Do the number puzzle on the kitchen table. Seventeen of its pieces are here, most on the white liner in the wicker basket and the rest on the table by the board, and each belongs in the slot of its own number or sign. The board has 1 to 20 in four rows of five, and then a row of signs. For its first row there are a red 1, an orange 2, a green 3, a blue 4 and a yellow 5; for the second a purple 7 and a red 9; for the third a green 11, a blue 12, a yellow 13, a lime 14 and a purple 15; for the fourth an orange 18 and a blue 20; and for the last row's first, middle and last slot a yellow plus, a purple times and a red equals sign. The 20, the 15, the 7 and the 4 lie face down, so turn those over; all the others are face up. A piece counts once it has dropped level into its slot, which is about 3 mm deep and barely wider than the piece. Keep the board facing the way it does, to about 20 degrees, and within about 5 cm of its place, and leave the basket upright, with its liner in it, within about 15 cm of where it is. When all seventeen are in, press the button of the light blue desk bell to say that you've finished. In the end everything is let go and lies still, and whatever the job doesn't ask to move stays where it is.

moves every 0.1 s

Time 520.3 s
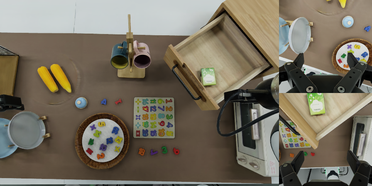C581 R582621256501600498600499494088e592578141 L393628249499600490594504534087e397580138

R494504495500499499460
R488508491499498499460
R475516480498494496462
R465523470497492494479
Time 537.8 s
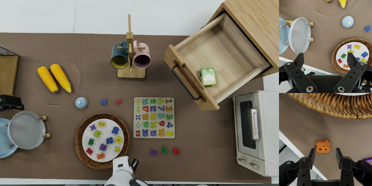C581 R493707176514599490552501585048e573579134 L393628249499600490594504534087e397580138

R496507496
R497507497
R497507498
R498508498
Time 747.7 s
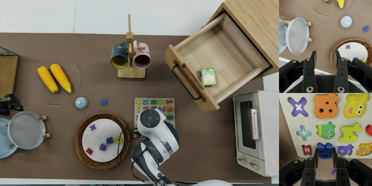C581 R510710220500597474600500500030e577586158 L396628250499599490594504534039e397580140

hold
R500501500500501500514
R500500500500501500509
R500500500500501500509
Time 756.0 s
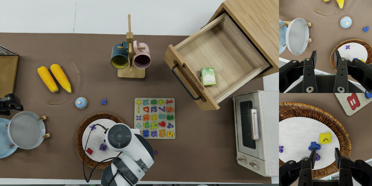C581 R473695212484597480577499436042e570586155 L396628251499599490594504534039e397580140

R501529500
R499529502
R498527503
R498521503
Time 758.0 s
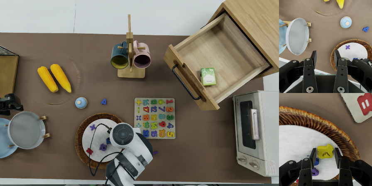C581 R473708212483597480577501436042e567589159 L396628251499599490594504534039e397580140

hold
hold
hold
R500500500500501500460
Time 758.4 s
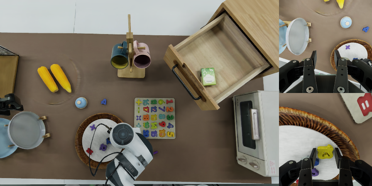C581 R473708213483597480577501436042e567589159 L396628251499599490594504534039e397580140

R500500500500501500460
R500500500500501500460
R500500499500501499468
R500500499500500499468
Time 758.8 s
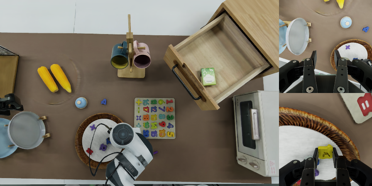C581 R473708213483597481577501436033e567589159 L396628251499599490594504534039e397580140

R500500499500500500468
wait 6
R500492500
R500484500
R505466502500497500490
R510450505500493499490
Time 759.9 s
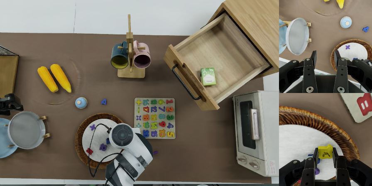C581 R473705213483597481577501437033e568589158 L396628251499599490594504534039e397580140

R533454517500485499490
R554464529500478499490
R570482538499473499490
R575494542499470499490
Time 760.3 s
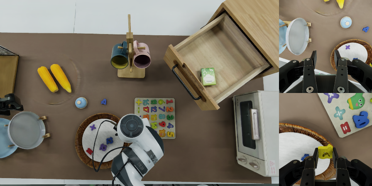C581 R488696222488597480588501453033e573586156 L396628251499599490594504534039e397580140

R571501539498470499490
R565502535498471499490
R556502530497474500490
R549503528497477500490
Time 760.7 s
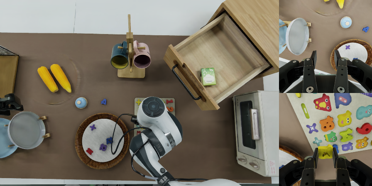C581 R509698233494597477597500477032e577586158 L396628251499599490594504534039e397580140

R541505525497481500490
R536508523497484500490
R525513517497488500490
R516518512497490500490
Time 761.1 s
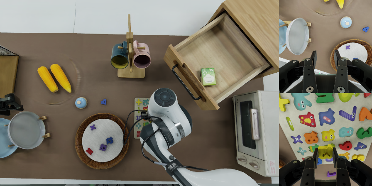C581 R520702238498597476599500490032e579587162 L396628251499599490594504534039e397580140

R507518507497493500490
R501516506498495501490
R499512506499496501490
R498508507500497501490
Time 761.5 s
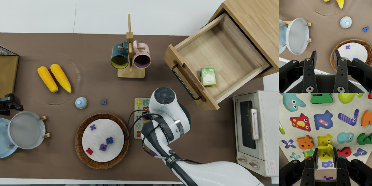C581 R521707238499596474600499492032e579589165 L396628251499599490594504534039e397580140

R499505507501497501490
R499503507501497501490
R499501506500497501490
R499500506
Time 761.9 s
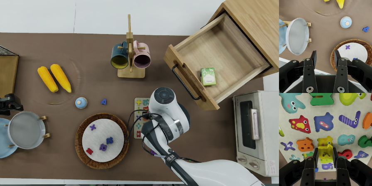C581 R521709238499596474600499492032e579589165 L396628251499599490594504534039e397580140

R499499506
R499499506
R499499506
R499499505
R500499504
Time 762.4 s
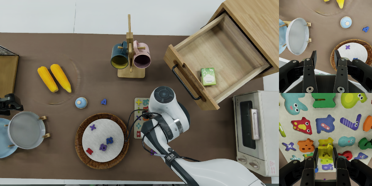C581 R521709239498597474600500494032e579590166 L396628251499599490594504534039e397580140

hold
hold
hold
R501499498
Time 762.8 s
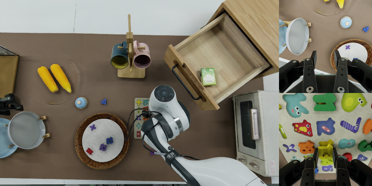C581 R521709240498597474600501495032e579590167 L396628251499599490594504534039e397580140

R501499497
R500499498
R500499498
hold
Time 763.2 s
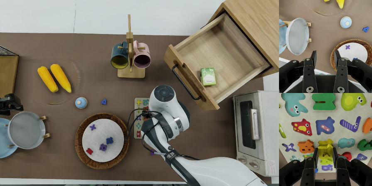C581 R521709240498596474600500495032e579590167 L396628251499599490594504534039e397580140

hold
R500501502
R500502504501501500490
R500503504
R500504504
R500504504
R500504504
R499504504
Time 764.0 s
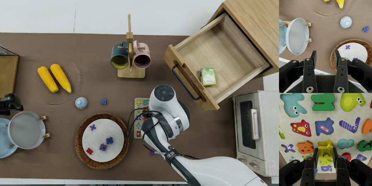C581 R522709240499596474600500495032e579590167 L396628251499599490594504534039e397580140

R499503504
R499503504
R499503504
R499502503
